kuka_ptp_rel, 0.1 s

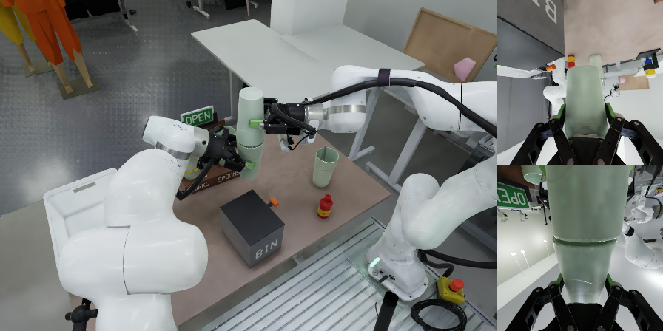R joints 37 -32 -8 -143 122 137 51, 432 -54 447, 40 91 13, -91 41 0, 77. L joints -18 6 -12 -110 -65 108 -66, 424 -65 273, -35 -81 -47, 92 -40 0, 79. Camera -182 337 982, 59 -38 -72, -54 -84 1

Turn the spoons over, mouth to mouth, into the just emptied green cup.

R: PTP_REL {A1 0.23, A2 -0.48, A3 0.13, A4 1.12, A5 -1.07, A6 1.09, A7 1.64}
R: GRIP(37.0)
L: PTP_REL {A1 0.01, A2 0.01, A3 0.01, A4 0.05, A5 0.05, A6 -0.05, A7 -0.06}
L: GRIP(38.7)
